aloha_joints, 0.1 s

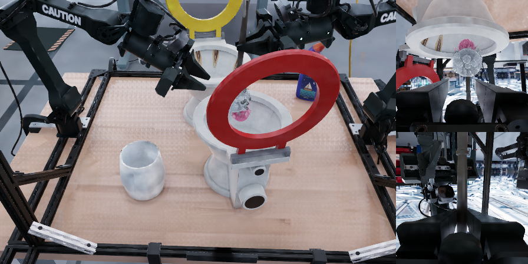R joints 11 75 65 1 -1 0, -89 -32 383, -22 97 -14, -98 -22 0, 13. L joints -11 75 61 -12 1 2, -87 51 287, -18 -87 -46, 98 -21 1, 39. Camera -760 40 741, 74 3 -67, 3 -100 0
[-0.196, 1.308, 1.061, -0.218, 0.010, 0.035, 0.49, 0.200, 1.308, 1.143, 0.022, -0.019, 0.007, 0.16]

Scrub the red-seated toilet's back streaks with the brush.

[-0.169, 1.324, 1.133, -0.074, 0.011, 0.035, 0.49, 0.204, 1.280, 1.200, -0.063, -0.012, 0.010, 0.00]
